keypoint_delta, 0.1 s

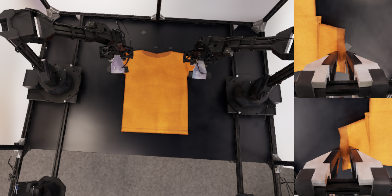R 261 867 404, 17 98 7, -98 16 13, 13. L -143 866 424, -17 98 6, -98 -17 -7, 12. Camera 928, 1 97 26, 100 -1 0

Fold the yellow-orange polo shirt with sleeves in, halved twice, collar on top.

R490471487473503523498497517 L511471485527504519504498515
